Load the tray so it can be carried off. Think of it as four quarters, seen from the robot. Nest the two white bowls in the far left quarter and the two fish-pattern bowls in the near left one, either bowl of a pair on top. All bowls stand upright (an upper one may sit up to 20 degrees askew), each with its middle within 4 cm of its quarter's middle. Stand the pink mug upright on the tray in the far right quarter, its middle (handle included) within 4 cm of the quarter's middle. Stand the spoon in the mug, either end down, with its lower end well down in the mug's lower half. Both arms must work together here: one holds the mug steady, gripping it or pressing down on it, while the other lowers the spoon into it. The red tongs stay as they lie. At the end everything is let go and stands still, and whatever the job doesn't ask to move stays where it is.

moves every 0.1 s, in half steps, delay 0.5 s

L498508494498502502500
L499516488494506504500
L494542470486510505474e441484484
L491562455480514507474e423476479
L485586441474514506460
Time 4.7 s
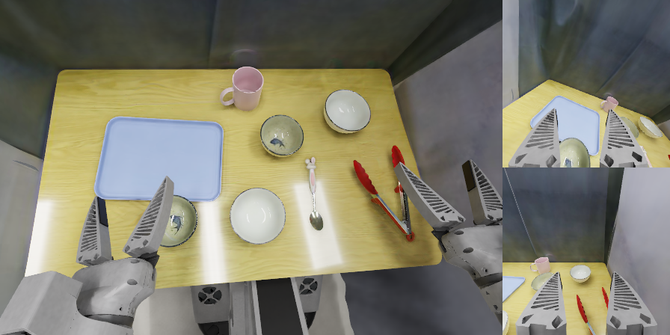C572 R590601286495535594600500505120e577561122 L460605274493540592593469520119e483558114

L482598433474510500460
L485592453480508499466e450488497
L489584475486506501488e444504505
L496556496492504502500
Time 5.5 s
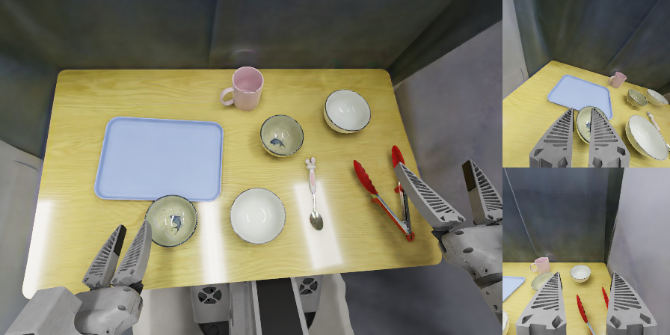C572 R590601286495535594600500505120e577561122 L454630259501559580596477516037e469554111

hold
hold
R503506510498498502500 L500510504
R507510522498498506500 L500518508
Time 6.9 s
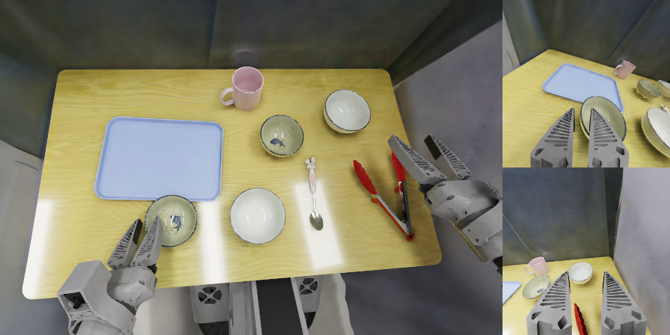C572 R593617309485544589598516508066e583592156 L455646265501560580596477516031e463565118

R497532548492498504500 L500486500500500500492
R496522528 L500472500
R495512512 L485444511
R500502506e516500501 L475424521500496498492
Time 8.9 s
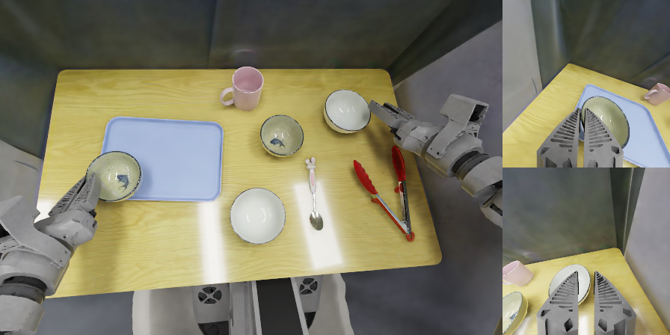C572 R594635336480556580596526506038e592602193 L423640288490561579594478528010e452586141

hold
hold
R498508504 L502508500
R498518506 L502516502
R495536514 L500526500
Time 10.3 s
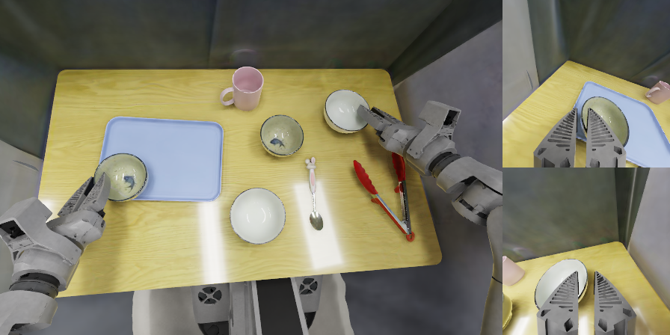C572 R593647341480557580596527505032e592602193 L424645289492560580593477527025e452586141

R498496502500500500493 L496502498
R500496502
R500496502
R500496502
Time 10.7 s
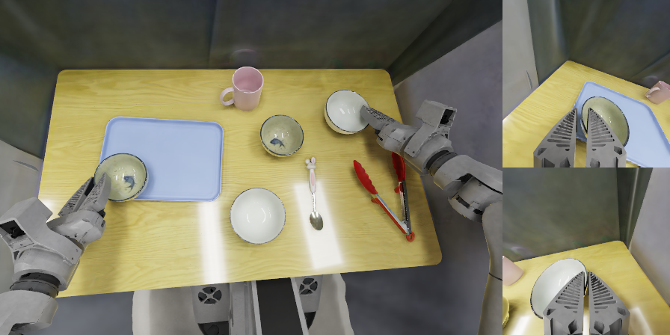C572 R593648341480557580596526506008e592602194 L424645289492560580593477527025e452586141

hold
hold
hold
hold
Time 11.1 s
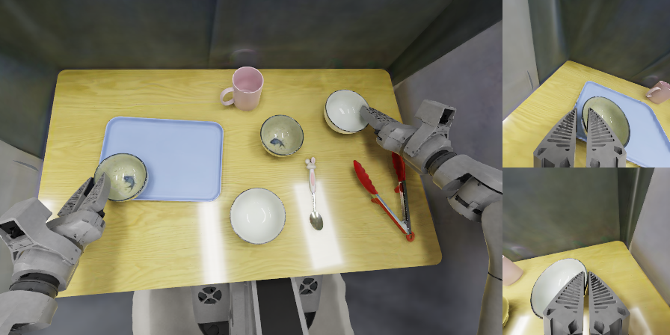C572 R592648342480557580596526506008e592602194 L424645289491560580593477527025e452586141

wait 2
R498484500 L500490496
R494468500 L500478494
R462440498504496502493 L499450484500502502500
R432422496504494504493 L494430474
R396428494504490506493 L478422461504506508500
R368438492504486506493 L467422450505510512500
R360454490504486506493 L485418443507514516500
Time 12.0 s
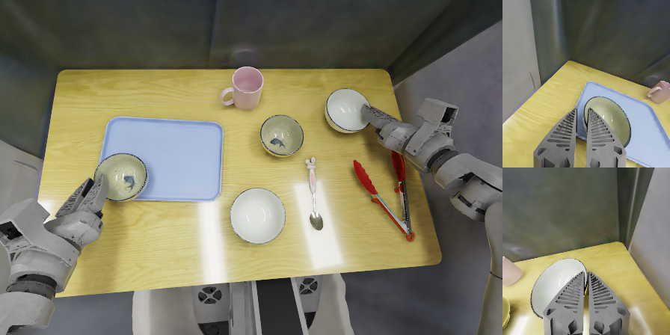C572 R591643341480557580596526506008e590602195 L423642287491560580594478527025e452584139

R360464490504486506493 L507412444509516519500
R360478488502484504493e470498498 L517424449507514516500
R362484490502484502493e476498505 L515438455505512514500
R360490490500484500493 L508458468505510510500
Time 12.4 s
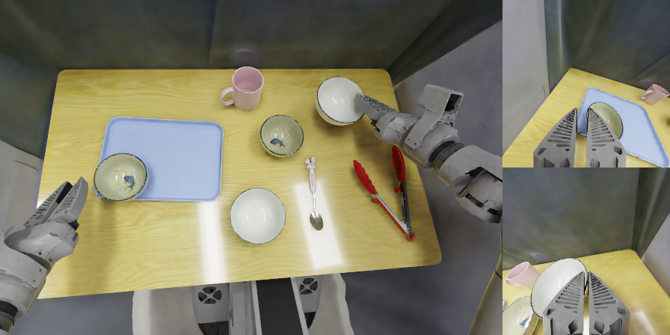C572 R574631340474555579595528512008e585602197 L417629280490558581595482524025e452578133

R362496492500484500493 L501476478504506508500
R362502492500484500493 L501488490
R362504492500484500493 L502492498
R362504494500482500493 L502494502
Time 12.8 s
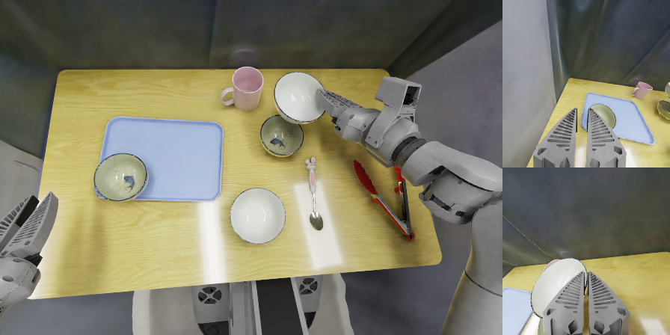C572 R545626338464553577593530523008e577602197 L418613270492553585599493513025e453566121

R364506496500482498493 L502496502
R364508496500484498493 L504496502
R360510496500484498493 L502494502
R360512498500482498493e471480548 L502496502
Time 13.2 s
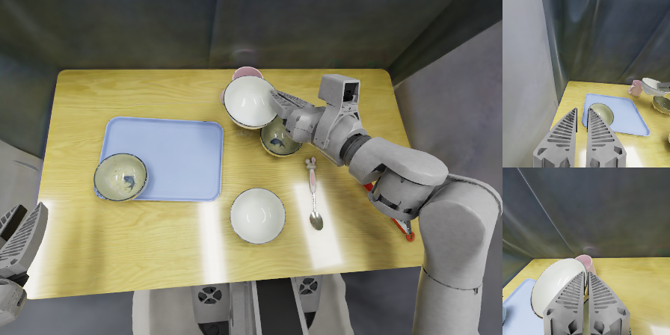C572 R512627335454554571589530535008e569600200 L418610267492552585599496511025e455560116

R360514500500482498493e471476554
R366518504500484496493
R362520502500482498493 Le494492498
R380526503500484498493 Le492490498
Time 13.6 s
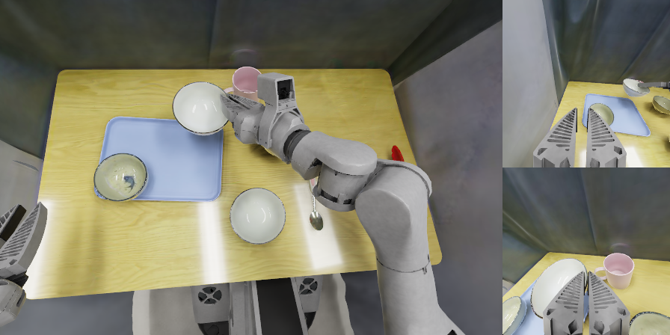C572 R488629333448555565585529544008e563597206 L418610267492551586599497511025e455560116

R398532504502488498493
R436532502502492500493
R466528500e502490526
R488518501e511498519
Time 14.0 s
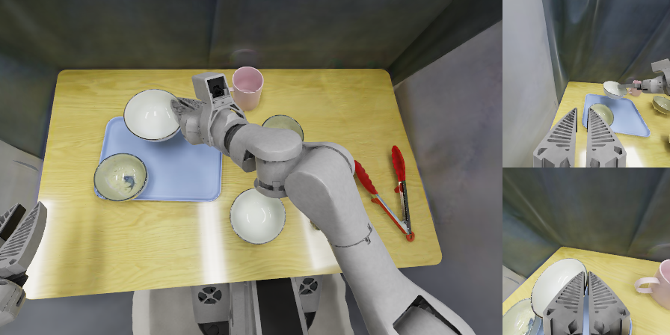C572 R460634332441557558579527555008e556592215 L418609267492551586599497511025e455560116

R504508506
R502502504
hold
R498502498
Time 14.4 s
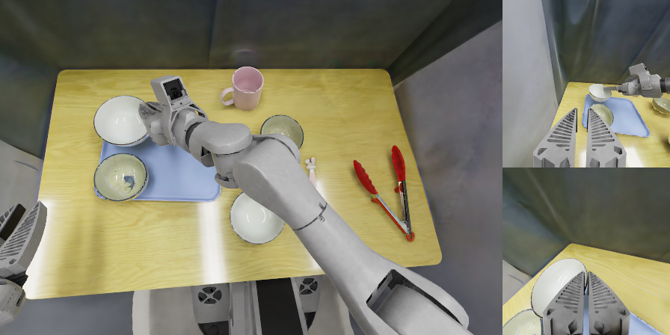C572 R445640332437556554575527560008e551587221 L419609267492551586599497511025e455559116

R498502498
hold
hold
hold
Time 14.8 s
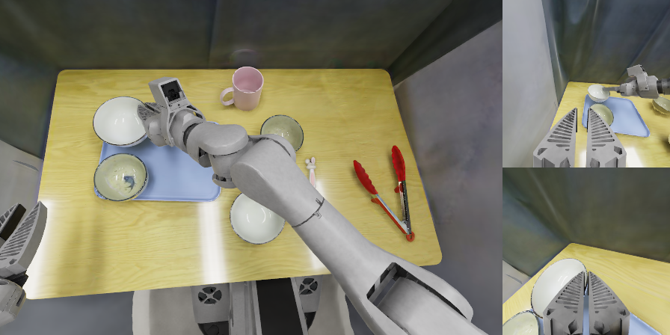C572 R445641333438556554576526560008e552587222 L418609267492551586599497511025e455559116

hold
R502508500
R502516500
R502524500
R502528500
R502522500500500498520e513502513
R502514500500500498520e515502515
R509504511502500498515
R508504506
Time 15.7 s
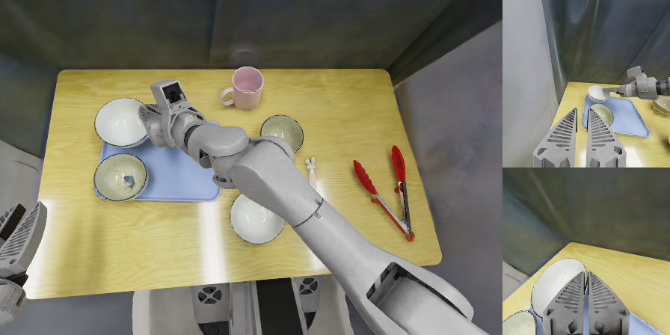C572 R445643333437556554576527560008e552587223 L418609267492551586599497511025e455559116

R506490496
R508478492
R531456482500502496500
R554442473500502494500
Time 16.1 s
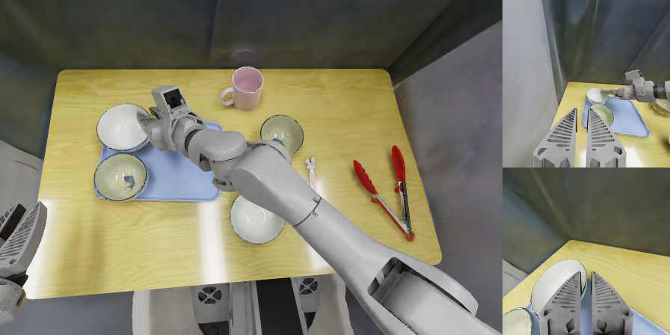C572 R445646333438556554576526560026e554588224 L418609267492551586599497511025e455559116

R584452461505502488500
R613472459509504483500
R625492453511506483507
R629502454513506483507
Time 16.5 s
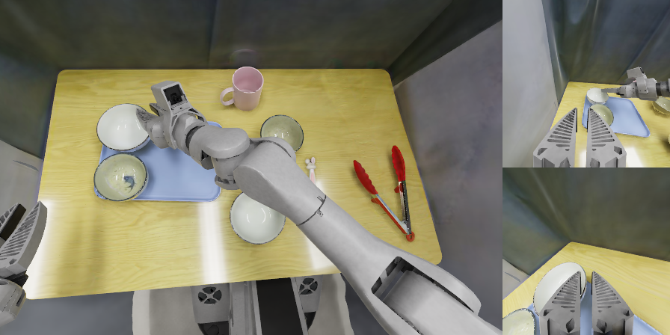C572 R449638332439556555576524560026e558590222 L418609267492551586599497511025e455559116

R631510454513504483507
R635510458515504481500
R637510458513504479505
R635510456513504479500
